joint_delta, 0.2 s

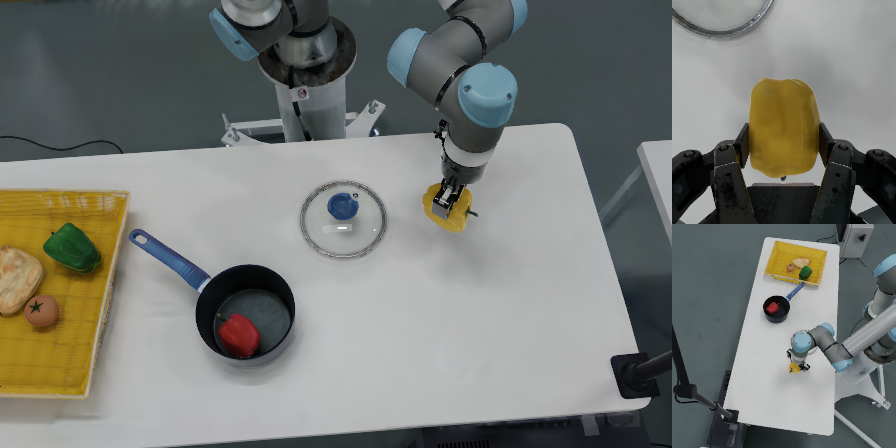R joints 160 -106 -104 -61 90 166, 320 475 117, 0 1 -100, -99 11 0, 62. Camera 841 521 1020, -39 -21 -90, -44 90 -2

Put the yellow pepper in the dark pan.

R373465573460499373461
